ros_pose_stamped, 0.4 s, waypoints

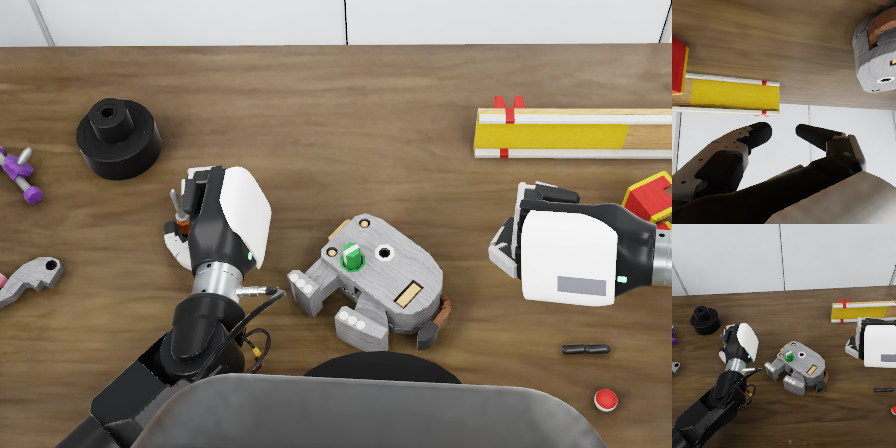R 449 -150 120, 79 20 -58, -24 97 1, 23, tips -5 121 182, -5 162 177, -14 122 115, -33 124 111, -52 127 109. L 530 219 19, 48 73 -49, 84 -55 1, 22, tips 9 121 179, 7 163 175, 17 123 114, 36 124 110, 55 127 108. Camera -5 -6 864, 52 5 -85, 0 -100 -6
right_pose: {position: {x: 0.4492, y: -0.1497, z: 0.1197}, orientation: {x: -0.105, y: 0.881, z: 0.062, w: 0.457}}
right_gripper: {position: 0.0233}
right_thumb: {thumb_x: -0.0054, thumb_y: 0.1206, thumb_z: 0.1817}
right_index: {index_x: -0.0045, index_y: 0.1621, index_z: 0.1774}
right_middle: {middle_x: -0.0141, middle_y: 0.1222, middle_z: 0.1147}
right_ring: {ring_x: -0.0333, ring_y: 0.1241, ring_z: 0.1113}
right_little: {little_x: -0.0522, little_y: 0.1274, little_z: 0.1088}
left_pose: {position: {x: 0.5298, y: 0.2188, z: 0.0191}, orientation: {x: -0.757, y: -0.413, z: -0.448, w: 0.235}}
left_gripper: {position: 0.0224}
left_thumb: {thumb_x: 0.0093, thumb_y: 0.1214, thumb_z: 0.1789}
left_index: {index_x: 0.0074, index_y: 0.1629, index_z: 0.1753}
left_middle: {middle_x: 0.0172, middle_y: 0.1234, middle_z: 0.1143}
left_ring: {ring_x: 0.0356, ring_y: 0.1239, ring_z: 0.1103}
left_little: {little_x: 0.0549, little_y: 0.1271, little_z: 0.1075}

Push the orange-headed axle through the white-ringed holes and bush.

right_pose: {position: {x: 0.4493, y: -0.1497, z: 0.1198}, orientation: {x: -0.105, y: 0.881, z: 0.062, w: 0.457}}
right_gripper: {position: 0.0288}
right_thumb: {thumb_x: -0.0054, thumb_y: 0.1211, thumb_z: 0.1815}
right_index: {index_x: -0.0045, index_y: 0.1620, index_z: 0.1773}
left_pose: {position: {x: 0.5280, y: 0.2183, z: 0.0160}, orientation: {x: -0.758, y: -0.412, z: -0.447, w: 0.236}}
left_gripper: {position: 0.0112}
left_thumb: {thumb_x: 0.0091, thumb_y: 0.1257, thumb_z: 0.1769}
left_index: {index_x: 0.0072, index_y: 0.1596, index_z: 0.1740}
